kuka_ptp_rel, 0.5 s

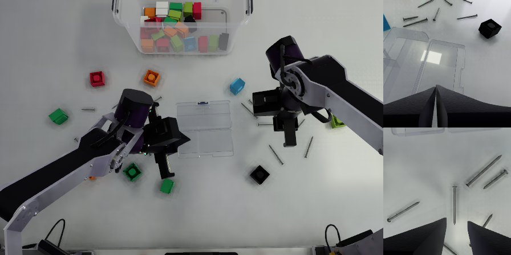R joints 19 107 68 -50 0 -71, 312 -187 50, 1 0 -100, 100 -1 1, 21. L joints -31 99 44 -3 29 38, 265 30 51, 14 -66 -74, -98 -21 0, 0. Camera 119 6 751, 24 1 -97, -3 -100 -2

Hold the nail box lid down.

R: PTP_REL {A1 0.04, A2 4.43, A3 -1.97, A4 6.40, A5 -0.40, A6 0.59}
R: GRIP(20.6)
L: PTP_REL {A1 -0.92, A2 5.67, A3 -2.35, A4 8.22, A5 -0.18, A6 -0.34}
